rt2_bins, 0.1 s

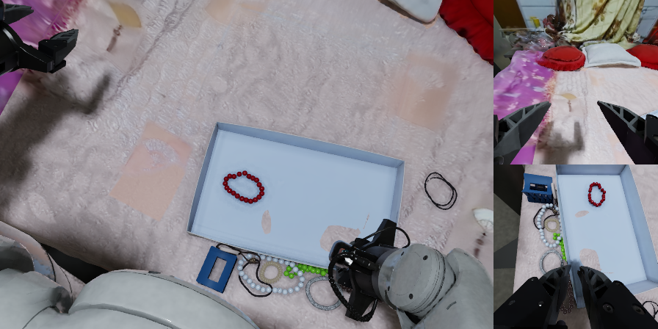R 226 -339 80, 14 35 -93, 99 -6 13, 17. L 369 210 239, 82 -9 -56, -11 -99 0, 79. Camera 56 -235 942, 29 12 -95, 37 -93 0

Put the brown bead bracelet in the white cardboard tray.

0 123 112 128 129 123 119 197 128 128 128 128 128 128 0
